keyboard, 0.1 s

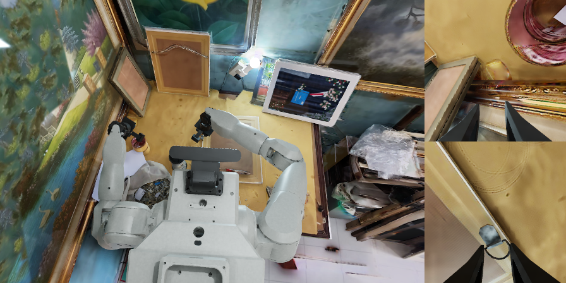R -41 1217 729, -15 99 8, -82 -17 54, 27. L -440 1149 727, -3 82 57, -53 47 -70, 27. Camera 1325, 1 87 49, 100 -1 0

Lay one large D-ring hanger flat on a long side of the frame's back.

R> d6 f6 w11 e1 l1 x5
